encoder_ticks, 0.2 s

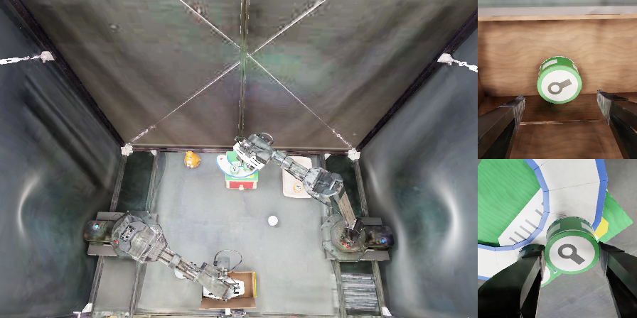R joints -33 33 -36 0 92 98, 279 -30 165, 1 0 -100, -67 -74 0, 43. L joints -27 28 -2 1 64 -123, -220 58 56, 1 -1 -100, 6 -100 1, 63. Camera -212 17 1258, 43 -1 -90, 1 -100 1
1674,2429,1642,2048,3096,3168,43,1738,2371,2025,2062,2782,651,63

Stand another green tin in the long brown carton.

1716,2374,1646,2051,3129,3168,32,1748,2297,2051,2063,2817,645,64
